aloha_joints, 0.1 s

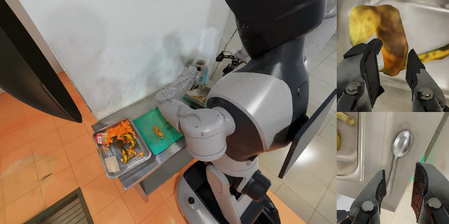R joints -86 36 63 -119 18 -5 28, 340 -413 177, 32 13 -94, 36 -93 -1, 27. L joints 18 -101 -4 -55 31 3 -48, 455 -215 84, 30 -46 -84, -90 -43 -8, 22. Camera -110 461 859, 49 -39 -78, -62 -79 0
[0.311, -1.758, -0.072, -0.967, 0.546, 0.047, -0.842, 0.18, -1.500, 0.633, 1.094, -2.079, 0.315, -0.086, 0.482, 0.22]

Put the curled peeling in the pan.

[0.328, -1.805, -0.056, -0.867, 0.561, -0.002, -0.785, 0.13, -1.487, 0.640, 1.082, -2.075, 0.319, -0.093, 0.482, 0.22]
